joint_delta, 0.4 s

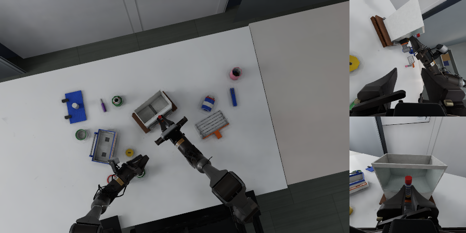R joints 36 113 -48 6 -46 -4, 441 -46 112, 86 43 -28, 46 -89 2, 13. L joints -20 100 -23 43 -61 -84, 299 64 115, 54 -79 -29, -17 -44 88, 60. Camera 237 -64 1499, 15 -3 -99, -22 -98 0

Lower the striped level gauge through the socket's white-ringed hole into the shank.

R502497497509513502515 L500500500500500500501
